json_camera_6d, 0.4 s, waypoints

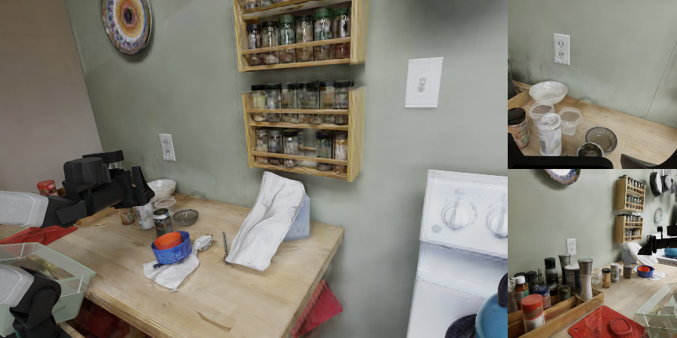R -312 75 820, 21 -22 95, 97 -9 -24, 61. Camera 494, -8 -94 -33
{"arm": {"position": [-0.312, 0.075, 0.820], "rotation": [-0.143, -0.970, -0.194, 0.967, -0.094, -0.238], "gripper": 0.061}}

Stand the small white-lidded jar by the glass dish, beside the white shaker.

{"arm": {"position": [-0.311, 0.077, 0.819], "rotation": [-0.133, -0.977, -0.166, 0.968, -0.092, -0.234], "gripper": 0.062}}
